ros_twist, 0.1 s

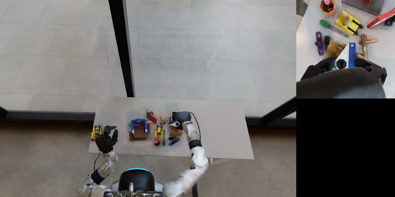R 382 -212 95, -10 25 -96, 91 41 1, 40, tips -21 62 130, -23 109 125, -51 43 53. L 304 127 218, 85 -44 -30, 47 34 82, 15, tips 19 70 124, 14 87 122, 47 33 51. Camera 31 -30 1110, 45 -1 -89, 0 -100 2

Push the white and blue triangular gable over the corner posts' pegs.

right_twist: {linear: {x: -0.007, y: -0.002, z: 0.030}, angular: {x: -0.01, y: 0.04, z: -0.01}}
right_gripper: {position: 0.000}
right_thumb: {thumb_x: 0.000, thumb_y: 0.000, thumb_z: 0.000}
right_index: {index_x: 0.000, index_y: 0.000, index_z: 0.000}
right_middle: {middle_x: 0.000, middle_y: 0.000, middle_z: 0.000}
left_twist: {linear: {x: 0.000, y: 0.000, z: 0.000}, angular: {x: 0.00, y: 0.00, z: 0.00}}
left_gripper: {position: 0.021}
left_thumb: {thumb_x: 0.000, thumb_y: 0.000, thumb_z: 0.000}
left_index: {index_x: 0.000, index_y: 0.000, index_z: 0.000}
left_middle: {middle_x: 0.000, middle_y: 0.000, middle_z: 0.000}
